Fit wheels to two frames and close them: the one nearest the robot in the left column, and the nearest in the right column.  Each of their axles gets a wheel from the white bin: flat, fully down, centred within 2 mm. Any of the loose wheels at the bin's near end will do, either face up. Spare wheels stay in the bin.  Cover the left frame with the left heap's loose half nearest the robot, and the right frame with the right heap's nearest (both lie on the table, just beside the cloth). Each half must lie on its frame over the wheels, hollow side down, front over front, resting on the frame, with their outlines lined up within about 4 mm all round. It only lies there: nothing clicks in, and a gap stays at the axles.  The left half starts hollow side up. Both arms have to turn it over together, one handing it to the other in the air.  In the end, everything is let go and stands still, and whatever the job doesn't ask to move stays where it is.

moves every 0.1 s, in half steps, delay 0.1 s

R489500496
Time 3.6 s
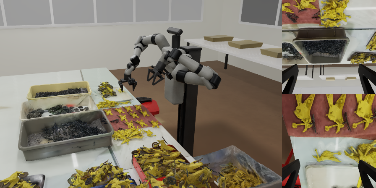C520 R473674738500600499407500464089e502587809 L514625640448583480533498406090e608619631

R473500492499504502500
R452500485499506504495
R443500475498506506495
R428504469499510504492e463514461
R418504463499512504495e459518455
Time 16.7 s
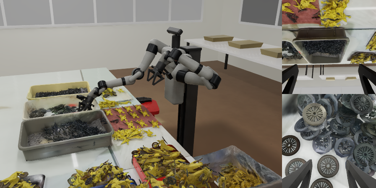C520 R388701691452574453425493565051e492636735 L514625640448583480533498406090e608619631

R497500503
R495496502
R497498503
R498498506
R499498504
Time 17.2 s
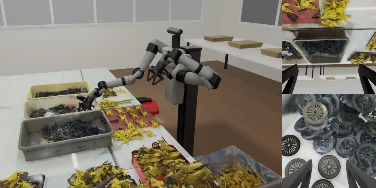C520 R388702690452574453425493565051e492636735 L514625640448583480533498406090e608619631

hold
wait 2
R501506503
R501512503502498501500
R503516503
R502514505
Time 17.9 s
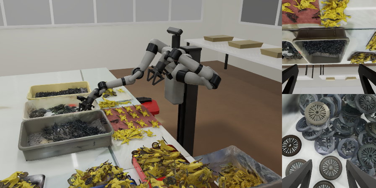C520 R389703689453574452424493564051e492635735 L514625640448583480533498406090e608619631

R497506509
R498506506
R500508506
R500508506
R498506506500500500480e490486503
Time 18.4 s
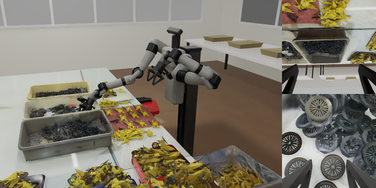C520 R389705689453574452424493564051e491634735 L514625640448583480533498406090e608619631

R500506506501500498480e492488504
R495498507502502501491
R495500507
R499502504
R501502504500500500495
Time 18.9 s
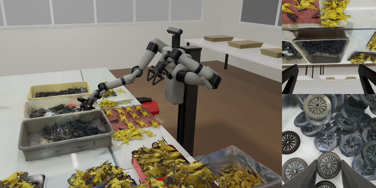C520 R389705690453574452424493564036e490632735 L514625640448583480533498406090e608619631

R499498504500500500506
hold
R504502495
hold
hold
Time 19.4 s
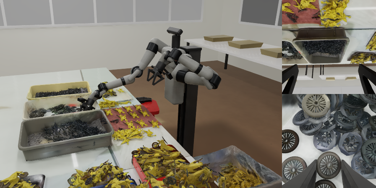C520 R389706690453574453424493565036e490633735 L514625640448583480533498406090e608619631

hold
hold
hold
R500500500500500500514
R500500500500500500512
R500500500500500500508
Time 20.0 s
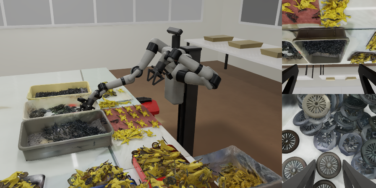C520 R389706690453574453424493565043e490633735 L514625640448583480533498406090e608619631

hold
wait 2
R498494499
R498488499
R497476497
R497474497
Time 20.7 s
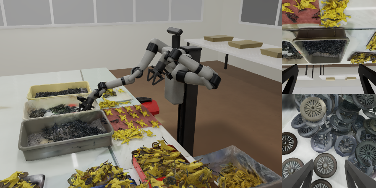C520 R388703691452574453424492565047e491634735 L514625640448583480533498406090e608619631

R497472497
R498468495
R503492492
R508520495
R512534496
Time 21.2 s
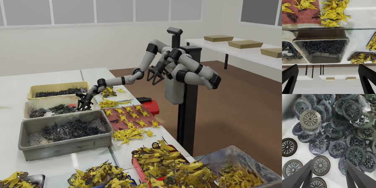C520 R387698692452574453424492565047e492637735 L514625640448583480533498406090e608619631

R506528500
R501512498
R496498499
R496494501
hold
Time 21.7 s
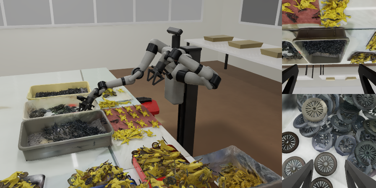C520 R388702691453575453424493564047e492636735 L514625640448583480533498406090e608619631

hold
hold
hold
R501506496497502501500
R502510494
R505512493
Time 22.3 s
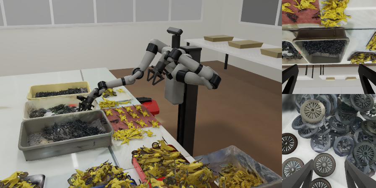C520 R388702691452574453424492565047e492636735 L514625640448583480533498406090e608619631

R505510491
R501504492
R500502494
R501504498
R500504500500500500483
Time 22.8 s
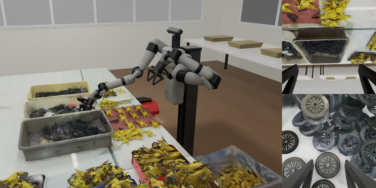C520 R389705690452574453424493565047e490633735 L514625640448583480533498406090e608619631

R500500500500500500483
R498498499500500500492e503506499
R500500500500500500495
R501502498500500500495e504508499
R500500500502500501495e506510500
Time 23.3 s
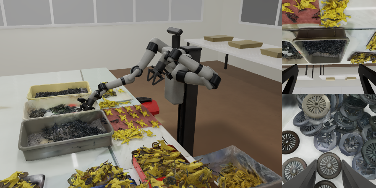C520 R389706690452574452425493565037e490632735 L514625640448583480533498406090e608619631

R500500500500500500505e506510500
Re506510500
Re506510500
Re506510500
Re506510500
Re506510500
R498494499
R498488499
R495474496e522532493
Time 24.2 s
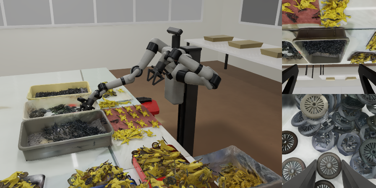C520 R388705691451574453425493566037e490633735 L514625640448583480533498406090e608619631

R499468491
R502452488
R499436491
R501428492
R503426492
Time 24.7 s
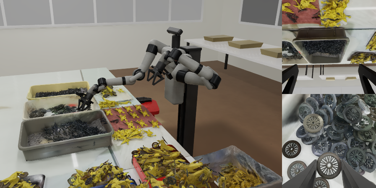C520 R387692691451574453425492566037e494638734 L514625640448583480533498406090e608619631

R503436492
R505450493
R504474495
R501492496
hold
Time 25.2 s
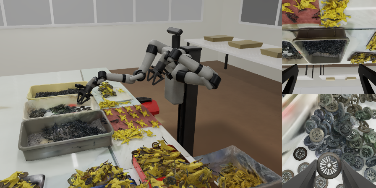C520 R387679690451573453425492566037e495639733 L514625640448583480533498406090e608619631

R503502499
R505502498
R505502498
R503504499
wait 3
R498496499501500503500e502502501
R497486497502500507500e502506507
R492472493503498514500e502510513
